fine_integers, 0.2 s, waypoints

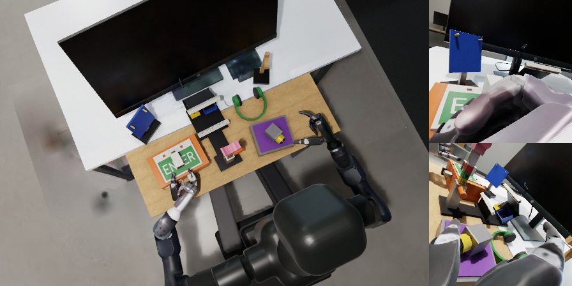R 326 -246 176, 52 85 -8, 73 -40 55, 98, tips 19 63 174, 20 177 182, 0 92 117, -19 97 120, -36 104 117. L 366 214 129, 98 -20 6, -21 -95 25, 53, tips -5 84 166, -4 153 177, 10 97 113, 24 100 112, 41 104 109. Camera 177 167 1456, 18 -8 -98, -44 -90 0
32585,-24556,17565,-14749,-15145,-19075,9800,1868,6313,17400,1956,17739,18234,-5,9249,11692,-1854,9743,11985,-3590,10354,11691,36599,21413,12867,19567,507,20177,5262,-490,8429,16584,-368,15295,17675,965,9704,11266,2436,10015,11217,4118,10386,10864

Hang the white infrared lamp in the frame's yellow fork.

32585,-24555,17565,-14749,-15145,-19075,9800,1868,6313,17400,1956,17739,18233,-4,9249,11691,-1854,9743,11985,-3590,10354,11691,36556,21468,12583,19458,-265,21479,4929,-491,8420,16585,-369,15304,17675,965,9704,11266,2436,10015,11217,4117,10386,10863
